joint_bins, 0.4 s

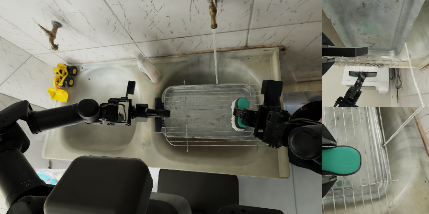R joints -33 -90 62 -130 -123 19 -30, 352 -265 93, 44 32 -84, -3 -93 -37, 48. L joints 98 122 64 -114 147 22 -6, 332 24 128, 5 -90 -42, 2 -42 91, 15. Camera 145 -196 867, 27 30 -91, 8 -95 -29

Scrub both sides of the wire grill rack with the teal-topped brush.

122 146 124 117 128 134 108 3 128 128 128 128 128 128 128 0
